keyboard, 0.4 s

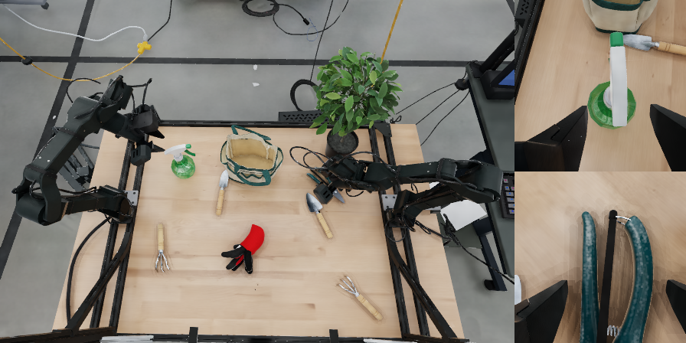R 244 995 425, -36 85 38, 72 -1 70, 69. L -297 815 472, 56 82 7, 16 -2 -99, 44. Camera 1015, 0 91 42, 100 0 0

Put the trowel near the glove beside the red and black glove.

R> d5 r12 s6
